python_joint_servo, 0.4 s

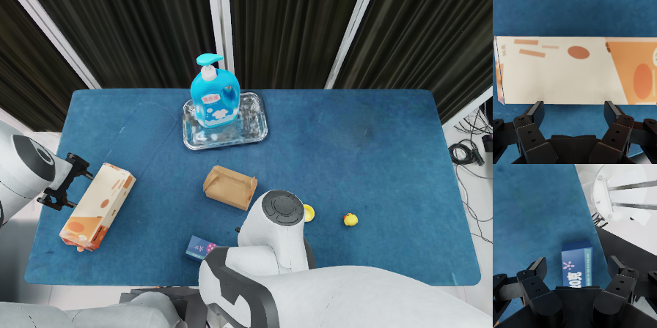R joints 30 -4 29 -166 49 156 72, 167 33 67, -21 17 -96, -94 24 25, 74. L joints 11 6 28 -153 -14 151 113, 300 493 63, -4 -13 -99, -96 27 1, 72. Camera 117 19 863, 36 5 -93, 11 -99 -1
right.servo_j([0.523, -0.077, 0.502, -2.892, 0.861, 2.731, 1.256])
right.gripper.move(0.074)
left.servo_j([0.198, 0.101, 0.485, -2.672, -0.248, 2.632, 1.965])
left.gripper.move(0.072)

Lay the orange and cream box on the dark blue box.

right.servo_j([0.543, 0.037, 0.521, -2.865, 0.935, 2.830, 1.208])
left.servo_j([0.203, 0.153, 0.469, -2.675, -0.332, 2.677, 2.035])
